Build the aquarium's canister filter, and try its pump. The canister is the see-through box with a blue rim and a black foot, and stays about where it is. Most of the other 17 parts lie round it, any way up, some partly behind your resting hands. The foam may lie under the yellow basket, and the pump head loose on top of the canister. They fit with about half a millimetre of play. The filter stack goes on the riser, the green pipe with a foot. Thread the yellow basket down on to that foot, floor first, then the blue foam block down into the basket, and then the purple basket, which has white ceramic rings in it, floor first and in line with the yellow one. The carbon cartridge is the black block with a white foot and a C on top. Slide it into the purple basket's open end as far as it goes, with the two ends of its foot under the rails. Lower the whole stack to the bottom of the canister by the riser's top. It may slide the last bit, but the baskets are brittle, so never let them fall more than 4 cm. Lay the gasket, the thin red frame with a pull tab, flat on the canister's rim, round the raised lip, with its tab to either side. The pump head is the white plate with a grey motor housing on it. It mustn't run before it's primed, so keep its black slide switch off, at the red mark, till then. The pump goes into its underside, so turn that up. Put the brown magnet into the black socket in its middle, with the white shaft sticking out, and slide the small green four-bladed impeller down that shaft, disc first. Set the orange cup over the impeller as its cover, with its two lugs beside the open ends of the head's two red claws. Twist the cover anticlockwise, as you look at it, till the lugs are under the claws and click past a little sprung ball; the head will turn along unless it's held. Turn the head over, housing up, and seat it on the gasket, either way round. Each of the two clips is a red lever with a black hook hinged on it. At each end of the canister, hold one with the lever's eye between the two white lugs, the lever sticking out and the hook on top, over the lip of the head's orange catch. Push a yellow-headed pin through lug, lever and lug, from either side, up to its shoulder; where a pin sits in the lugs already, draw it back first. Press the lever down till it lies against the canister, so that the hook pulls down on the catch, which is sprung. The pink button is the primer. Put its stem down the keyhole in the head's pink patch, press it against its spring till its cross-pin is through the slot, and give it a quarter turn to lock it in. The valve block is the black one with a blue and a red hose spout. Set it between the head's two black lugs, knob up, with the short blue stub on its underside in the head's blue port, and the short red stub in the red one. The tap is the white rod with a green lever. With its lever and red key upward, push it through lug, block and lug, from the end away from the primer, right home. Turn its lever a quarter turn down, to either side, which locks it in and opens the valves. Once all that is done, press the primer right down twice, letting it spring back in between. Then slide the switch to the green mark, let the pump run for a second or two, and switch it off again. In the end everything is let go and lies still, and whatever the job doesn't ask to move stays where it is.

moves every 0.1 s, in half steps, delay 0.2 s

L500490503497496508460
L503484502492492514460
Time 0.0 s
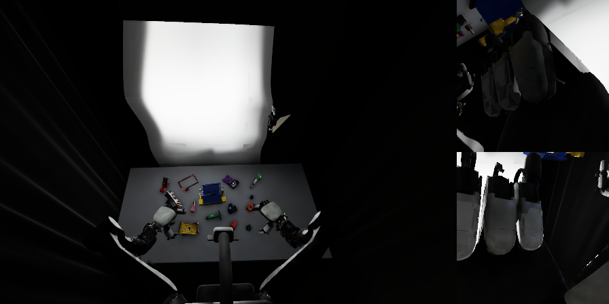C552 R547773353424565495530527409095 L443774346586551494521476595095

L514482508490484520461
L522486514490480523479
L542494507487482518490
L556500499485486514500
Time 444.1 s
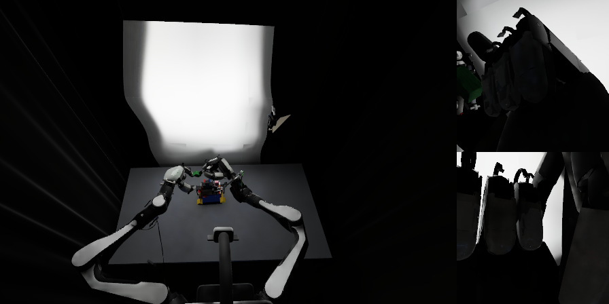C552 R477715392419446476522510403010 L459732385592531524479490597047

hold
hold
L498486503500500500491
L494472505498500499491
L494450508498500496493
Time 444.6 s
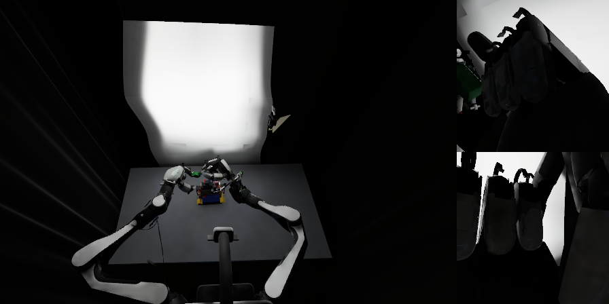C552 R476716392420445477522509403010 L459732385592533523479490597045

L493440510496500495500
L503442510496500489500
L512450507496500489500
L519474505496502495500
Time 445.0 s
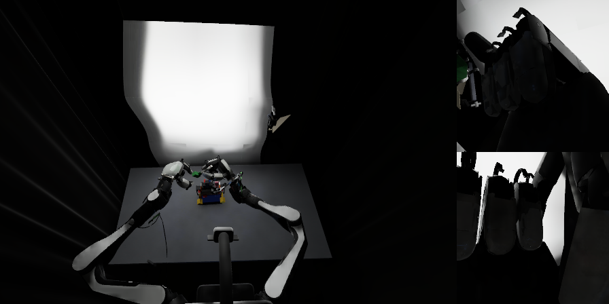C552 R476716392420445477522509403010 L458723387592534521481490598039

L523492503
L520504503
L516508502
L516506502
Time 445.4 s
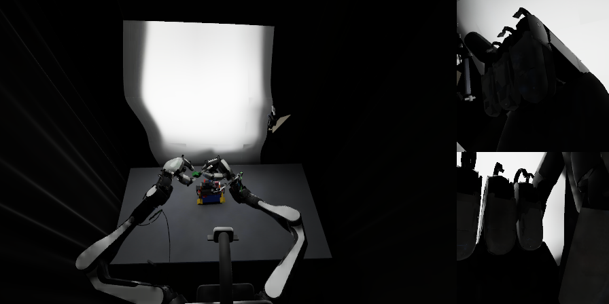C552 R476716392420445477522509403010 L461719387593530520481492598039

L516506502
L512504501
L504504501502502501463
L502502501502500501463
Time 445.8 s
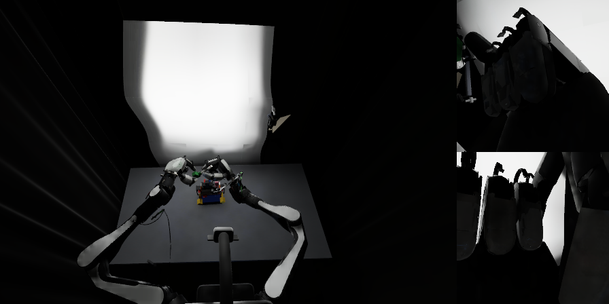C552 R476716392420445477522509403010 L463720388593530521481493598039

L500502500500500500476
L500500500500500500486
L500500500500500500486
L500500500500500500486
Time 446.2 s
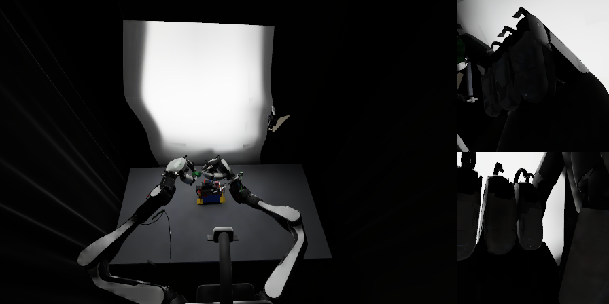C552 R476716392420445477522510403010 L463720388593530520481492598018

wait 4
R500500500500500500524
R500500500500500500524
R500500500500500500517
R500500500500500500511
R500500500500500500508
R500500500500500500506
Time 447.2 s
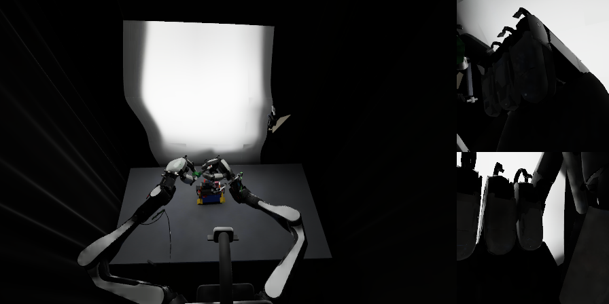C552 R476716392420445477522510403021 L464720388593530520481492598018

R500500500500500500505
R500500500500500500505
hold
R515508506
R528516509
R526518509
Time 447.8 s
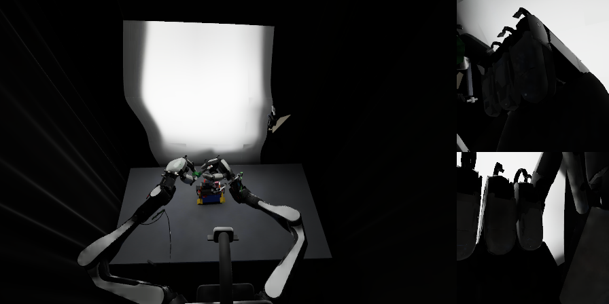C552 R476716392420445477522509403024 L464720388593530520481492598018

R524516511
R521512509
R521514506
R518514506
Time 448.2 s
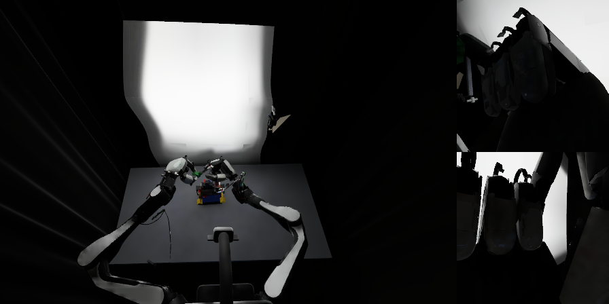C552 R480718393420444477522509403024 L464720388593530520481492598018

R516512505
R515510506
R515510504
R515510504
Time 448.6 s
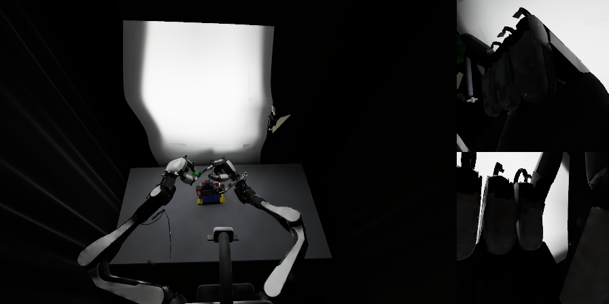C552 R483720394420444477522509403024 L464720388593530520481492598018

R509508502
R505504504
hold
hold
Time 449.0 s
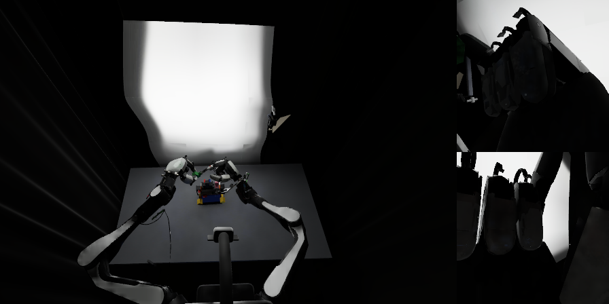C552 R485722395420445477522509403024 L464720388593530520481492598018

hold
hold
R500484507501502498540 L489514502498500509490
R499466514501504496540 L476526505495500516490
